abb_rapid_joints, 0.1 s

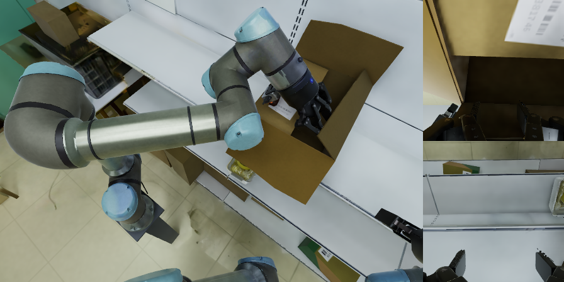R joints 45 -127 110 -96 -70 -40, 376 -366 635, 48 0 -88, 1 100 1, 87. L joints 47 -92 89 -133 -117 29, 459 -108 723, 16 -75 -64, 99 16 5, 51. Camera 51 -58 1172, 39 30 -87, 61 -79 0
T_ROB_R: MoveAbsJ [45.0,-126.7,110.4,-95.6,-70.2,-39.7], vmax, fine, tool0;
T_ROB_R: g_MoveTo 87.3;
T_ROB_L: MoveAbsJ [46.8,-92.0,89.4,-132.6,-116.9,28.9], vmax, fine, tool0;
T_ROB_L: g_MoveTo 50.8;

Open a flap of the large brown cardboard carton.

T_ROB_L: MoveAbsJ [46.5,-91.4,87.4,-132.3,-117.3,29.7], vmax, fine, tool0;
T_ROB_L: g_MoveTo 50.2;
